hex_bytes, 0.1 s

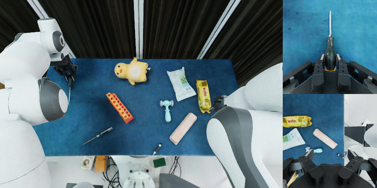R 266 532 112, 0 100 -2, -7 -2 -100, 85. L -417 807 443, 3 90 -43, -100 0 -8, 28. Camera 833, 1 92 39, 100 -2 0

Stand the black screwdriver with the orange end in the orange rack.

8008008008008008000038277FB7B2800800800FF6
